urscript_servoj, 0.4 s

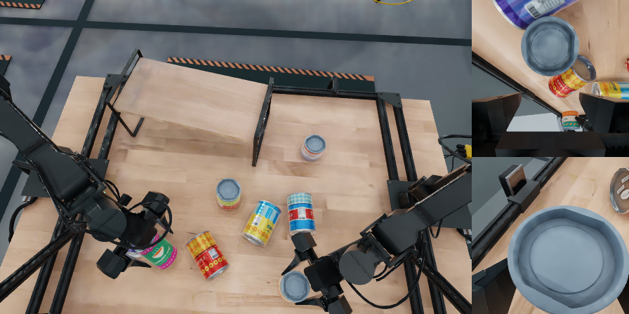R joints 38 93 40 16 8 7, -238 -116 92, -37 70 -60, 89 46 -1, 61. L joints -37 69 40 -21 -8 -11, -180 192 124, -27 -57 -77, 91 -42 -1, 79. Camera -283 20 810, 45 2 -89, 7 -100 2
servoj([0.6676, 1.6259, 0.6907, 0.2711, 0.1430, 0.1175]) # right
rq_move(60) # right
servoj([-0.6516, 1.2128, 0.6928, -0.3663, -0.1479, -0.1900]) # left
rq_move(2) # left

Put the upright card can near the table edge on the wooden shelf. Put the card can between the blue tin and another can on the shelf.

rq_move(95) # right
servoj([-0.5987, 1.3868, 0.9934, -0.8021, -0.0363, -0.1621]) # left
rq_move(0) # left
